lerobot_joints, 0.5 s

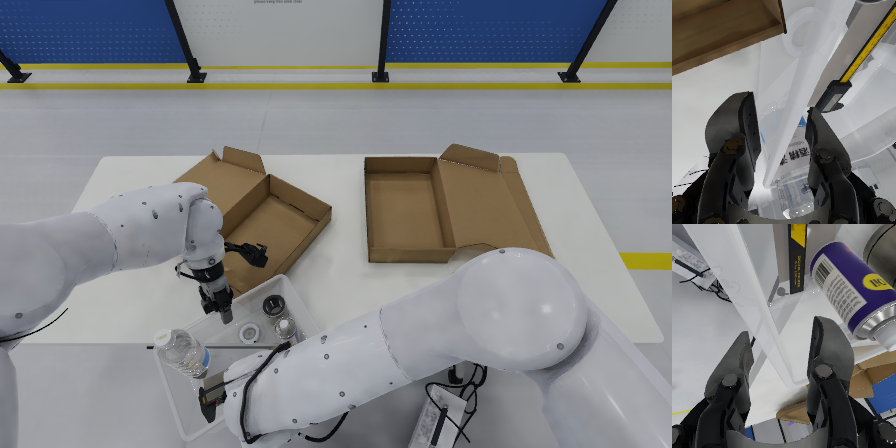R joints 7 -107 -32 -88 -19 2 71, 312 104 77, 37 -7 -93, 86 40 31, 45. L joints -14 -67 57 -59 -39 -34 -67, 413 273 76, -38 -6 -92, -67 -67 32, 37. Camera 148 23 780, 58 2 -82, 1 -100 -1
{"right_j1.pos": 7.1, "right_j2.pos": -107.2, "right_j3.pos": -31.9, "right_j4.pos": -87.6, "right_j5.pos": -19.3, "right_j6.pos": 1.8, "right_j7.pos": 71.1, "right_grip.pos": 38, "left_j1.pos": -13.7, "left_j2.pos": -67.0, "left_j3.pos": 56.6, "left_j4.pos": -59.3, "left_j5.pos": -39.1, "left_j6.pos": -33.7, "left_j7.pos": -67.3, "left_grip.pos": 31}

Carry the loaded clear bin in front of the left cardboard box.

{"right_j1.pos": 13.6, "right_j2.pos": -103.4, "right_j3.pos": -25.5, "right_j4.pos": -96.9, "right_j5.pos": -15.3, "right_j6.pos": 2.9, "right_j7.pos": 76.0, "right_grip.pos": 38, "left_j1.pos": -19.9, "left_j2.pos": -64.7, "left_j3.pos": 55.8, "left_j4.pos": -60.2, "left_j5.pos": -42.7, "left_j6.pos": -35.9, "left_j7.pos": -74.3, "left_grip.pos": 32}
